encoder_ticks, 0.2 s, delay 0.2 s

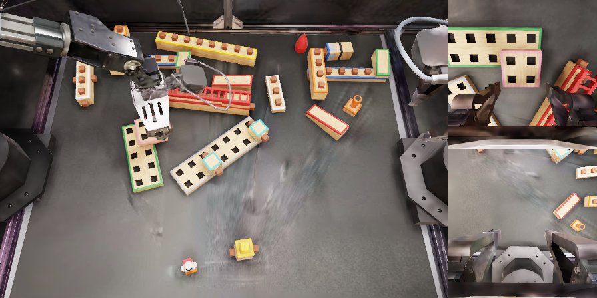R joints 4 -43 29 -2 86 3, -4 -278 287, -1 31 -95, 100 2 -1, 54. L joints 19 7 31 2 49 -1, 117 147 52, 1 -2 -100, 96 28 0, 68. Camera -254 2 729, 41 0 -91, 1 -100 0
2098,1563,2379,2029,3028,2086,54,2264,2131,2397,2065,2611,2039,68

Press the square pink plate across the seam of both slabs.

2098,1563,2379,2029,3028,2086,53,2263,2160,2415,2065,2581,2044,68
